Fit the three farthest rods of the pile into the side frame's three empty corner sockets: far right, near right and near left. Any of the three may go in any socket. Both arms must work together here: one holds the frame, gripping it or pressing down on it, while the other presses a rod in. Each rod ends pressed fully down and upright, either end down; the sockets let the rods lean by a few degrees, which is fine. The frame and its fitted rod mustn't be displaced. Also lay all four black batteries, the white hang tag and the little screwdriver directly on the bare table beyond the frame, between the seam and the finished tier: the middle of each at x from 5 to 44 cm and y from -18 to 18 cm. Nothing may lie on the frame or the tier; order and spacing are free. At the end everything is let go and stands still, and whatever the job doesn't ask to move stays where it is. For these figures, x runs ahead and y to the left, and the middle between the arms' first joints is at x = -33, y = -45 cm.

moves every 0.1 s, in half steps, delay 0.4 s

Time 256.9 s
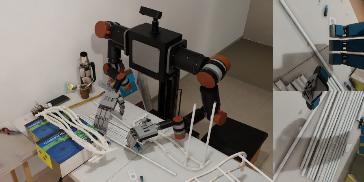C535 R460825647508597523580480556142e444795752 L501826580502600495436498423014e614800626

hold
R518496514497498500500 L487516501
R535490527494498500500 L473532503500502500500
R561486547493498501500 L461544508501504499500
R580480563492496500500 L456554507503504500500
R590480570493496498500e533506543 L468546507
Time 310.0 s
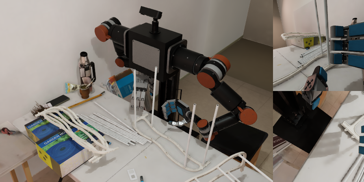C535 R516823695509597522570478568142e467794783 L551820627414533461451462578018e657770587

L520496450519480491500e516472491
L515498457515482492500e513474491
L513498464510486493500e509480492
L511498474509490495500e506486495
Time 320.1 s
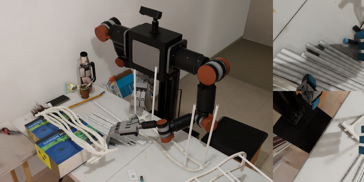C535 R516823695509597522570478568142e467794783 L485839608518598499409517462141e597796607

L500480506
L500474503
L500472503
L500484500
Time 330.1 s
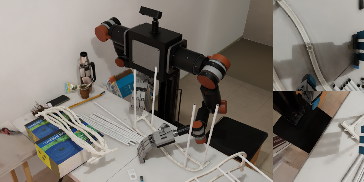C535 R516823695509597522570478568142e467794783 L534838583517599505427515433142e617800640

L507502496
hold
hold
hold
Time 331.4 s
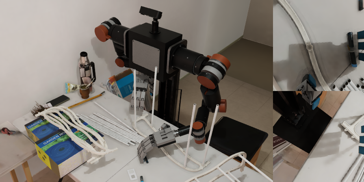C535 R516823695509597522570478568142e467794783 L532840587513599504424513436143e616799643

L498502528500504500500
L507502510
L513500491
L516500485
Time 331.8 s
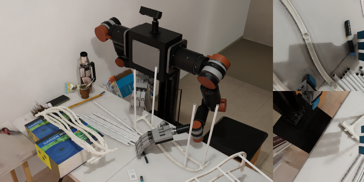C535 R516823695509597522570478568142e467794783 L531840593513599503421512439143e617798645

L516500485
L515502484500498500500
L515500484
L515500487500498500500
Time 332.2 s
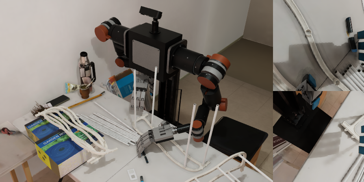C535 R516823695509597522570478568142e467794783 L533840592512599503421512440143e619798645

L515502487
L515502487500496500500
L513500488
L515500490500496500500
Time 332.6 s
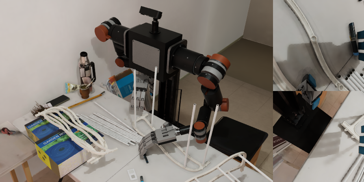C535 R516823695509597522570478568142e467794783 L537840589512599503422511439143e621799643

L515500490
L513502491500496500500
L512502489
L506500495
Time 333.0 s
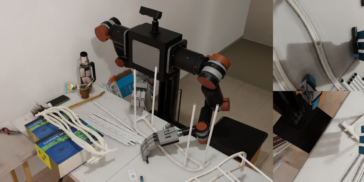C535 R516823695509597522570478568142e467794783 L540840586512599503424511436143e622799643

hold
hold
hold
L496500498
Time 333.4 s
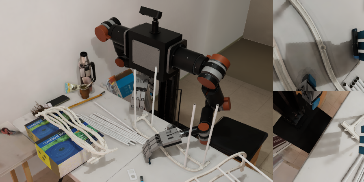C535 R516823695509597522570478568142e467794783 L542840585512599504425511435143e623799643

L492498497
L490496498
L489494499
L485488498
L480484496
L468474497498506504500
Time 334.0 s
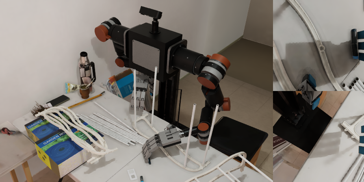C535 R516823695509597522570478568142e467794783 L540840584512599504425511435143e622799642

L457466500498510510500
L460470501498508510500
L467474500498506507500
L483486499
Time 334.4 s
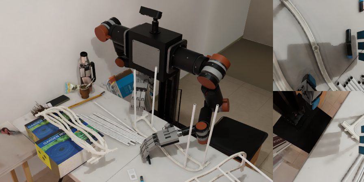C535 R516823695509597522570478568142e467794783 L534835584510599503423509437143e619800639

L497498500
hold
hold
R500490500492500491500
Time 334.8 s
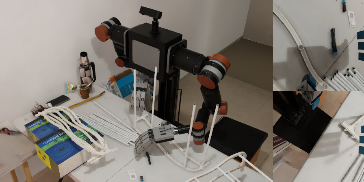C535 R516823695509597522570478568142e467794784 L529831584505600502420505440143e617800637

R500478500485500484500
R497474503483500481500
R499484501489500488500
hold
hold
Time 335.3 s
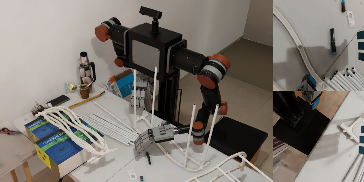C535 R517820695519597514568476569142e464794785 L529831584505600502420505440142e616800636

hold
R492500491487492498500
R485500484475482499500
R478504485474482501500
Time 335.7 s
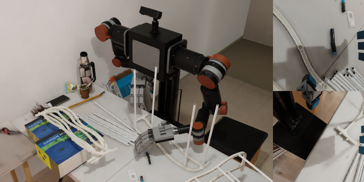C535 R516819696521597512567476570142e457796786 L529831584505600502420505440142e616800636

R481504485477484502500
R488504492489492502500
R494502500
hold
hold
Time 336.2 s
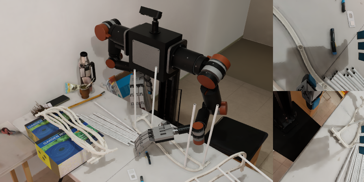C535 R513819692523597496557490582142e446797784 L529831584505600502420505440142e616800636

hold
hold
hold
hold
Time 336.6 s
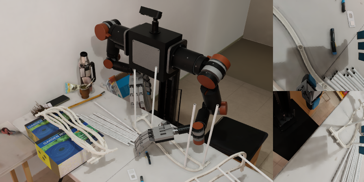C535 R513819692522597495557491582142e443797783 L529831584505600502420505440142e616800636

hold
hold
hold
hold
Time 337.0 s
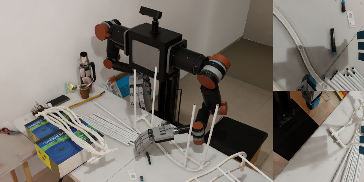C535 R513819692522597495557491582142e443797783 L529831584505600502420505440142e616800636

hold
hold
hold
hold
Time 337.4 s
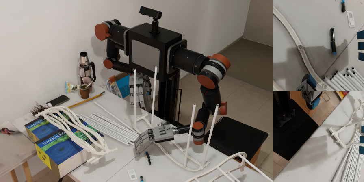C535 R513819692522597495557491582142e443797783 L529831584505600502420505440142e616800636

done
